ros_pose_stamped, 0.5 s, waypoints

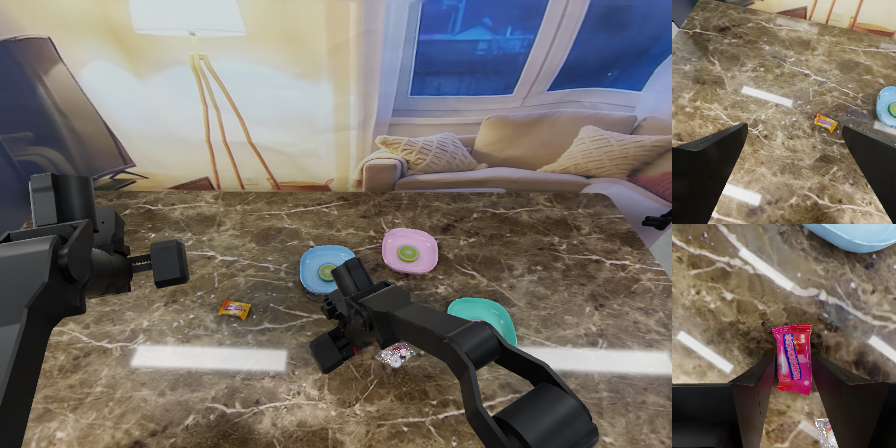R 345 -29 14, 27 18 -94, 57 -82 1, 28. L 327 311 251, 56 16 -81, 26 -97 -1, 86. Camera -2 1 722, 69 0 -73, 1 -100 1
right_pose: {position: {x: 0.3448, y: -0.0288, z: 0.0143}, orientation: {x: -0.940, y: -0.297, z: -0.161, w: 0.047}}
right_gripper: {position: 0.0285}
left_pose: {position: {x: 0.3271, y: 0.3110, z: 0.2509}, orientation: {x: -0.944, y: -0.124, z: -0.301, w: 0.044}}
left_gripper: {position: 0.0860}

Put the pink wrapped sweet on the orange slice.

right_pose: {position: {x: 0.3453, y: -0.0459, z: 0.0703}, orientation: {x: -0.949, y: -0.270, z: -0.160, w: 0.042}}
right_gripper: {position: 0.0133}
left_pose: {position: {x: 0.3269, y: 0.3109, z: 0.2507}, orientation: {x: -0.945, y: -0.124, z: -0.300, w: 0.044}}
